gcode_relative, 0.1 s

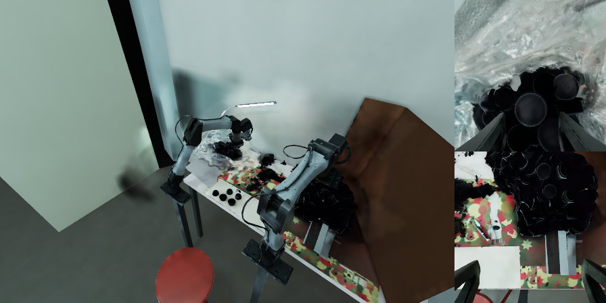R 279 -351 326, 49 1 -87, 1 -100 -1, 98. L 458 194 161, 39 27 -88, -42 -80 -43, 51. Camera -382 -388 881, 63 49 -61, 62 -79 0

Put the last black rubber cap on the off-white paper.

T2 G91 G1 X1.5 Y1.3 Z-4.4 A0.3 B0.6 C0.1 S51.3
